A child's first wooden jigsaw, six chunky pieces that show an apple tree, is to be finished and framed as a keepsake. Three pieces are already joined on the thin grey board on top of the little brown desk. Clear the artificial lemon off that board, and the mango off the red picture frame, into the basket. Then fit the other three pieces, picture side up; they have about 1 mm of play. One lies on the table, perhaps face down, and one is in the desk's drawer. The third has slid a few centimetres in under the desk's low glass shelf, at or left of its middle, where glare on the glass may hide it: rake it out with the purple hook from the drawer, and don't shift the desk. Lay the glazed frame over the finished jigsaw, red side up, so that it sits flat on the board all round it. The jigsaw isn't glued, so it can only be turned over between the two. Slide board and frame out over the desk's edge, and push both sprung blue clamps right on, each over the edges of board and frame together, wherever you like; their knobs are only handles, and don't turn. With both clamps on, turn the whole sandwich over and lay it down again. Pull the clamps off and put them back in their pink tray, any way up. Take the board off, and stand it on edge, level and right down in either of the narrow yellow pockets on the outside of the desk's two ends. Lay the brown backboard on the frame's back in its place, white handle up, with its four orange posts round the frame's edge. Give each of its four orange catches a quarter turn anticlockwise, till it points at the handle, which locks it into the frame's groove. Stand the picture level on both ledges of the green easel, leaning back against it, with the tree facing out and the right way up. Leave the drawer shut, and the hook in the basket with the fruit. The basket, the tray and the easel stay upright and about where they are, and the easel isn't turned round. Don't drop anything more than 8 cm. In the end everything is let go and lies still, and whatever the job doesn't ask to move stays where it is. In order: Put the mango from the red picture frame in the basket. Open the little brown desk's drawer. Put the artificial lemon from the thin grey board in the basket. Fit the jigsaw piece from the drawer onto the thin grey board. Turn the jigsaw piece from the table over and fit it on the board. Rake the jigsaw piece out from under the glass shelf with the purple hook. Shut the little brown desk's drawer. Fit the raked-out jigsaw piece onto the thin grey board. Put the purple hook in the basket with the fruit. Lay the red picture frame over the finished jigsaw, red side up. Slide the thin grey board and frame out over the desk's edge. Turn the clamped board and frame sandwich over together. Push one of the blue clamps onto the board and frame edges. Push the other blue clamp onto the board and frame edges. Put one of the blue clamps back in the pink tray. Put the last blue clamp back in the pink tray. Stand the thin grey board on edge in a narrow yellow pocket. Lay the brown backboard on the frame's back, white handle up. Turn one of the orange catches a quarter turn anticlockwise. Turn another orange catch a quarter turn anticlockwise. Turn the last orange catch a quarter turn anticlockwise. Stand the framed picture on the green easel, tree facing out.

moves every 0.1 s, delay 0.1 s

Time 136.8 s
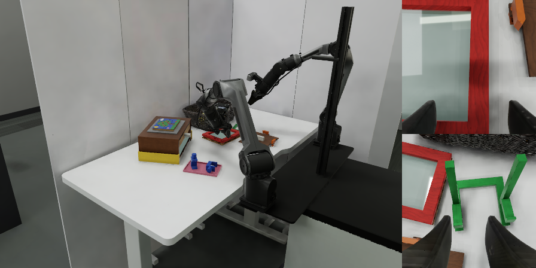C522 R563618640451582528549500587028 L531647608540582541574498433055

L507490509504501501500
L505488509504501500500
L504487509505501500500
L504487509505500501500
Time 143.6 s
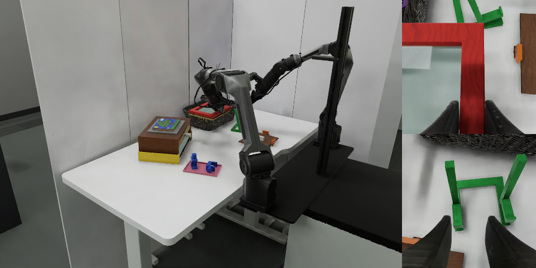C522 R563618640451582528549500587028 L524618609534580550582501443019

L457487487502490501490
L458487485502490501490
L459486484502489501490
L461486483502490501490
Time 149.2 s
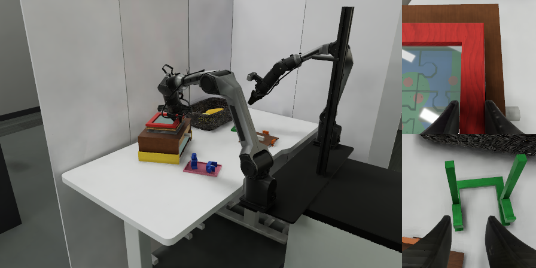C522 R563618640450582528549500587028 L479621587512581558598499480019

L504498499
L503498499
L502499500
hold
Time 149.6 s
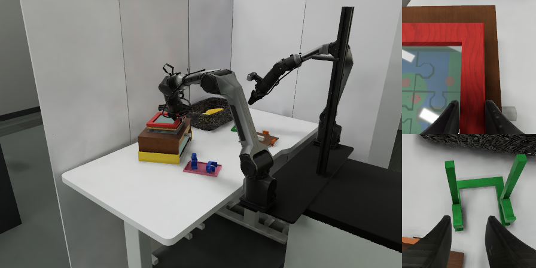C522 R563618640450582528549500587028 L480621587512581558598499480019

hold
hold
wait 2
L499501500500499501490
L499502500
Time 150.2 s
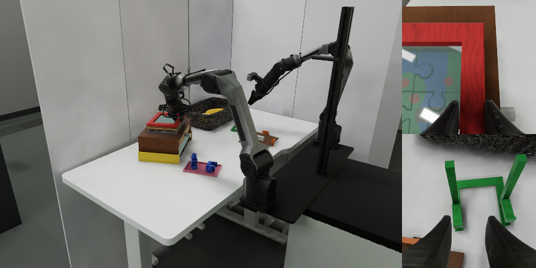C522 R563618640450582528549500587028 L480621587512581558598499481019

L499503500
L499503500
L500504500
L500506500
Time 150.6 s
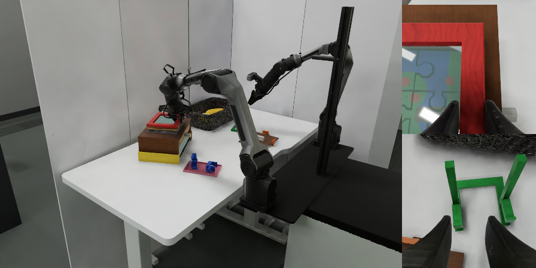C522 R563618640450582528549500587028 L480621587511581558598499482019

L500507500
L500507500
L500506501
L500504501
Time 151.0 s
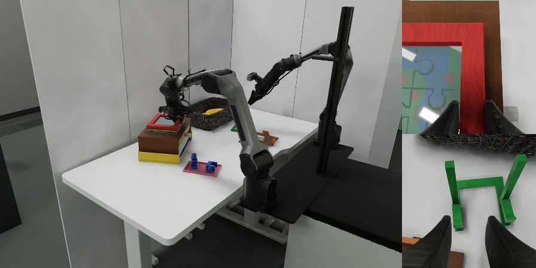C522 R563618640450582528549500587028 L480623587511581558598500482019

L501503501
L501503501
L501503501
L500503501
L500503500
L500503500
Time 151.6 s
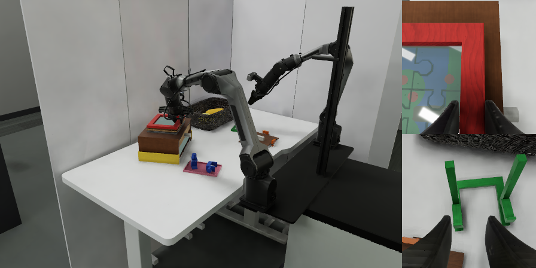C522 R563618640450582528549500587028 L480623587511581558598500482019

L500502500
hold
hold
hold
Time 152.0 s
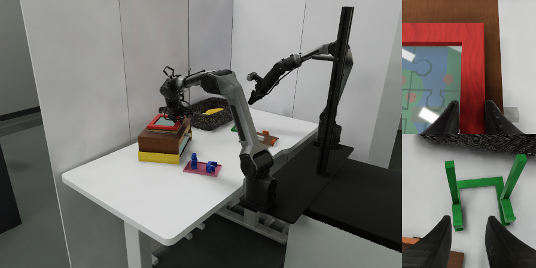C522 R563618640450582528549500587028 L480623587511581558598500481019

hold
L500500500500500499540
L500500500500500499540
L500500500499500499540
L500501499499500500540
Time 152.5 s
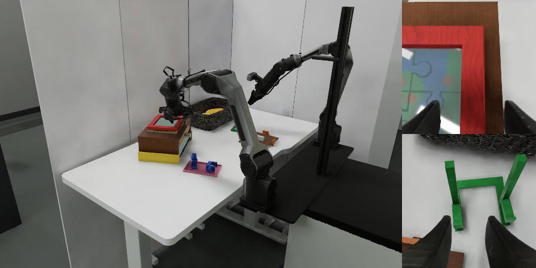C522 R563618640450582528549500587028 L480623588511580558598500481055

L500502498499500499537
L501504498499500499522
L501504498499500499507
L501503498
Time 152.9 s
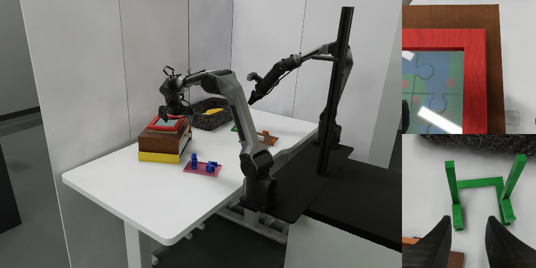C522 R563618640450582528549500587028 L480622588511580559598500481099

L501503498
L501503498
L494490502502499496500
L487478505505497492500
L474476509510495488500
L467479512515493486500
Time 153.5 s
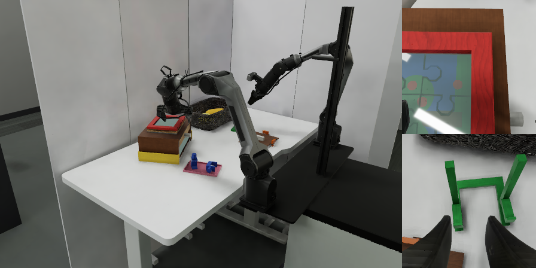C522 R563618640450582528549500587028 L477620589513578561598497483099

L475488510512495489500
L478491508511496490500
L479490507511498492500
L480488507512498493500
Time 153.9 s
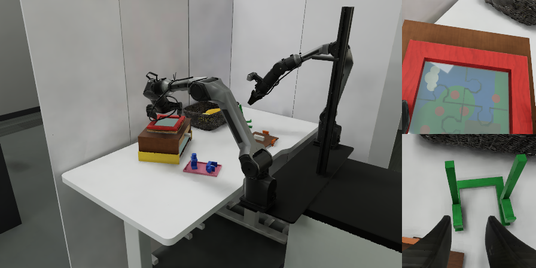C522 R563618640450582528549500587028 L468618592518568571598485489099

L482489505511498495500
L487495503506498495500
L492500502502499495500
L495502502500500495500
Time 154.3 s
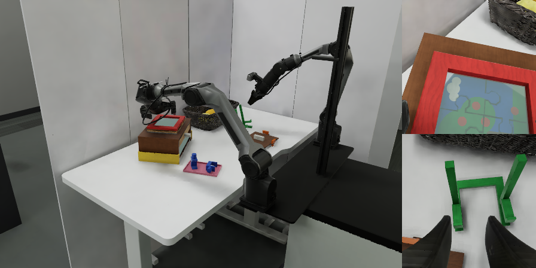C522 R563618640450582528549500587028 L462617593520561577597480490099

L496503501499499495500
L496503500499499495500
L495504499498499496500
L495504499498499496500
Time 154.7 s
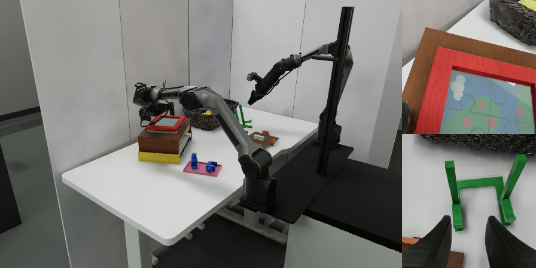C522 R563618640450582528549500587028 L461619594523561576596474491099

L497501499
L498499499
L498497499
L498496499
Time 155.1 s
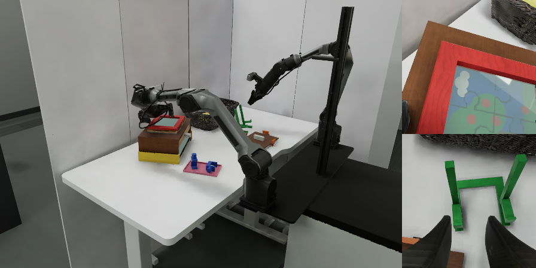C522 R563618640450582528549500587028 L461621594525561575595471492099

L499496499
L499497499
L499497499
L499497499
L499498500
hold
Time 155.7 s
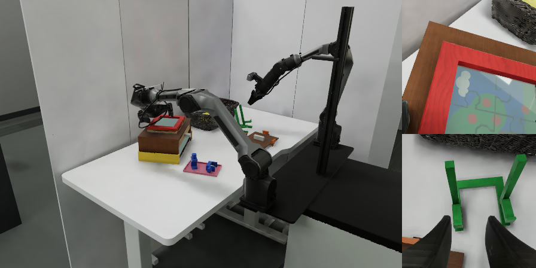C522 R563618640450582528549500587028 L460620593525561575595471492099

hold
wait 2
L500505499502501500500
L500511499504502501500
L501515498506502500500
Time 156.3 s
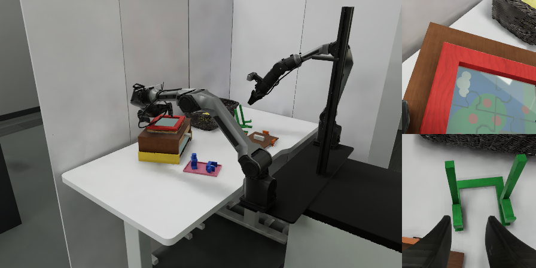C522 R563618640450582528549500587028 L460620593525561575595471492099

L501517499507502500500
L506512500506501500500
L510506501504500501500
L515503500
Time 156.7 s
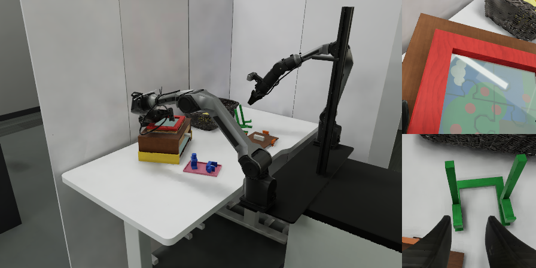C522 R563618640450582528549500587028 L462624592528556578595471487099

L518504499
L522504500
L525503500
L526503500
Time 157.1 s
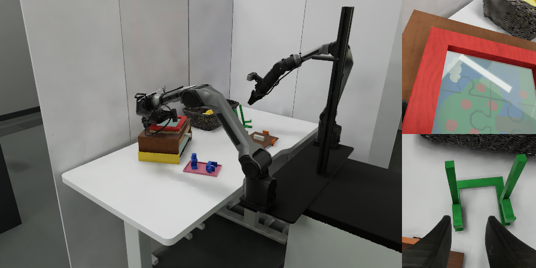C522 R563618640450582528549500587028 L466624590525556579596473489099

L526504500
L526504500
L526504500
L520504501
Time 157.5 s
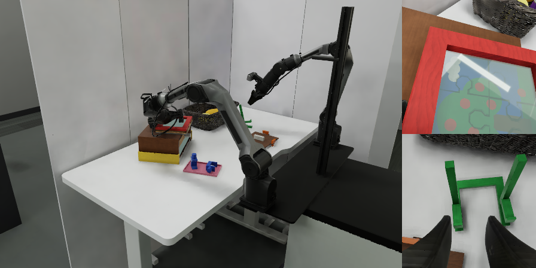C522 R563618640450582528549500587028 L472624589525556579596473489099

L514503502
L504497502499501499500
L497490502
L498473502
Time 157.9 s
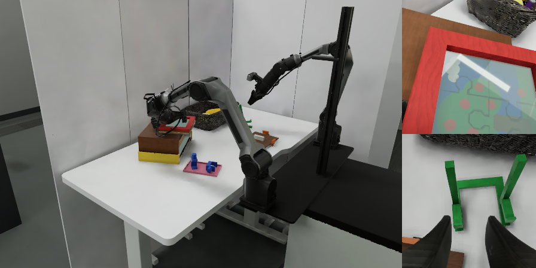C522 R563618640450582528549500587028 L474624589525556579596473489099

L501461501
L504470500
L504481499
L503493500
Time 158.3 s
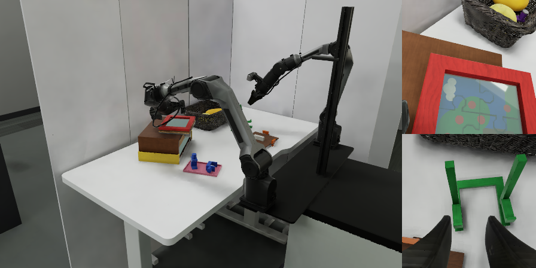C522 R563618640450582528549500587028 L474614590526556579595472488099

L502499500
L502499500
hold
hold
R487500496497502505518 L508487495496497499460
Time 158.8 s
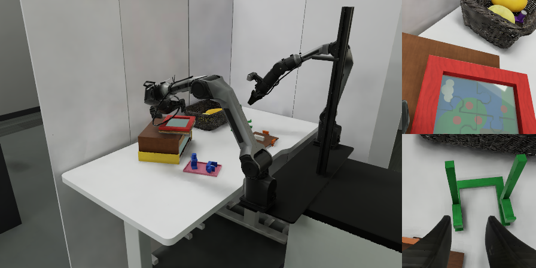C522 R563618640450582528549500587028 L474614590526556578595472488099

R473501492495503510518 L515475490491494498460
R463501490493505513510 L520469488488492497460
R458503487491506515500 L521469485487489497469
R456502485490507516500 L518472482487486498481
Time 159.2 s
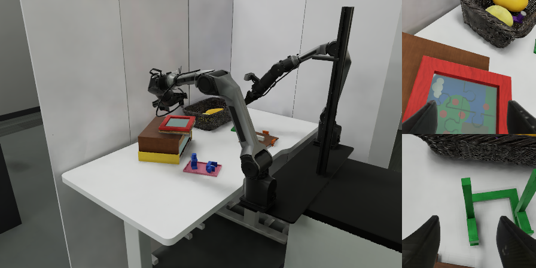C522 R556618637444578527551507586045 L478605587522563575595471497047

R462502487491506514500 L513478484489487499493
R462502485490506515500 L510487483490486499500
R461502484489506516500 L508495482489484498500
R466502485490505514500 L506501485491486498500
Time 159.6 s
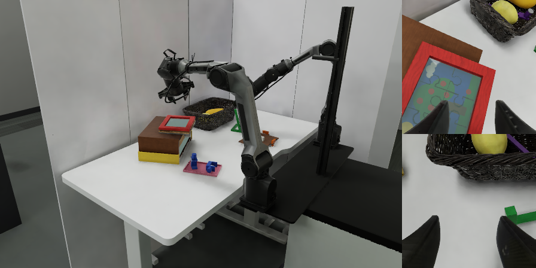C522 R544619633434571524554523581045 L482597581513571569595470514034

R465501484489506514500 L503506485490485499500
R463501481488506515500 L502510484490484500500
R470502485490505512500 L500510488492486500500
R470502483488506513500 L499515486491485501500
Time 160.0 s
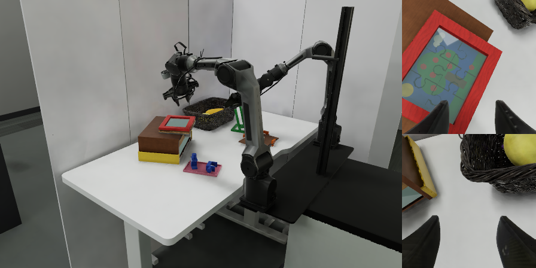C522 R533620627424562520553540575045 L485598575504580560590471532034

R468502480486507515500 L499521485490483501500
R474502484489505512500 L498518489492486501500
R474502482488505513500 L497523487492485502500
R472502479487506514500 L497529483491484503500
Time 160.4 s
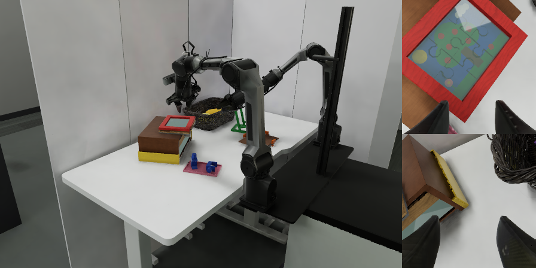C522 R524620621417554517550556566045 L486603570496586550584476549034

R470503475484507516500 L499535478489481505500
R470503472483507517500 L499537476489480506500
R479502482487505512500 L498525484493486506500
R482502483487505512500 L499524483495487508500
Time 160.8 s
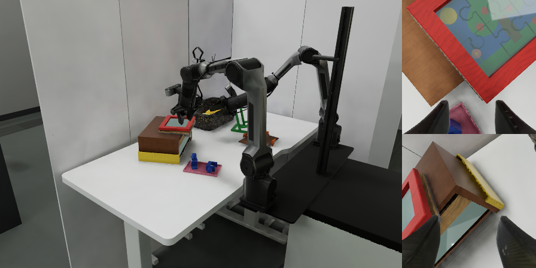C522 R516621614411544515544571555045 L487613563486592538575485565034

R482503481487504512500 L501526481496486510500
R484503484489504511500 L502523483497488509500
R486504482489504511500 L505524483499489510500
R488504482488504511500 L509525483501491511500
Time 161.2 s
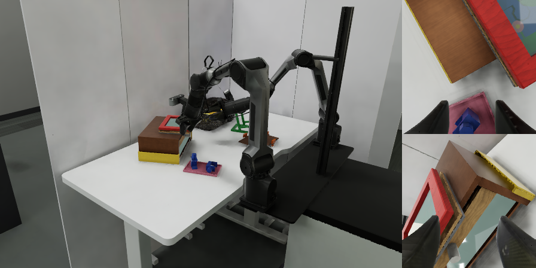C522 R510622606407533514536584541045 L488622554472593526563497577034

R488504481488504511500 L513528482503491512500
R490504481488503511500 L519528484505495510500
R491504481488503511500 L525526488508498508500
R492504483488503511500 L528523491509501505500
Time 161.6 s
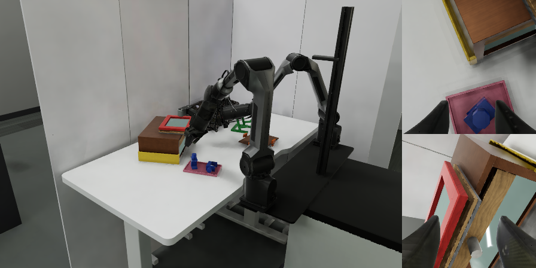C522 R506623600404524513527592530045 L493631546459589522555504583034

R494503487491503508500 L523517495508502503500
R495504485490503509500 L513509500505502501500
R496504483489503510500 L507504504503502500500
R497505482489502511500 L504502504502502500500
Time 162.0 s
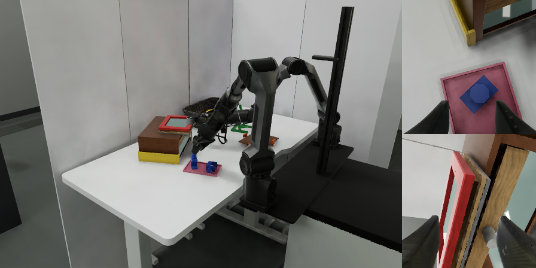C522 R504624594402515513518597518045 L498636543455585527554502584034

R498504489492502507500 L504502504502503500500
R499503492493502506500 L504502503502503500500
R500503493494502506500 L504502503501503499500
R500504492494501506500 L503502502
